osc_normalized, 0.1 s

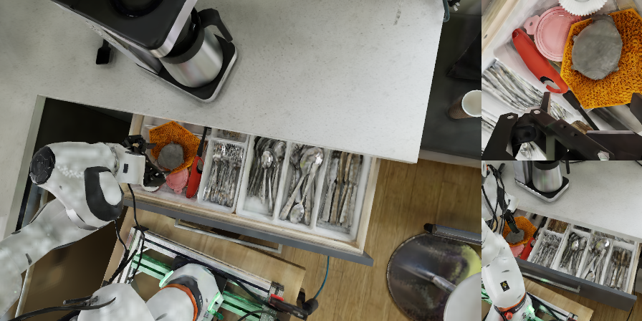R 319 202 -9, 16 -16 -97, 64 77 -3, 87. Camera 384 -153 753, 1 18 -98, 33 -93 -16

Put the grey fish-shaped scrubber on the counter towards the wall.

[0.004, 0.000, -0.033, 0.001, -0.006, 0.005, -1.00]
